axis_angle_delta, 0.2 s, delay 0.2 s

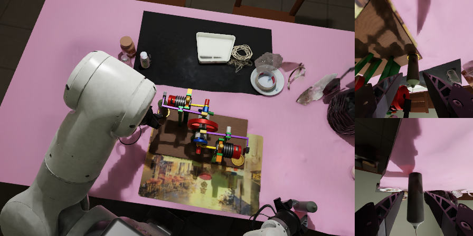R 355 -391 62, 69 -47 -55, 57 82 0, 48. L 381 233 119, 56 -7 -83, 14 99 0, 46. Camera 152 -5 960, 28 17 -95, 53 -85 0

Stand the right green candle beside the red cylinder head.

right position: 1.3 -0.7 -0.8; rotation: 0.46 -0.86 -0.23 0.3; gripper: 4.8
left position: 0.0 0.0 0.0; gripper: 4.6
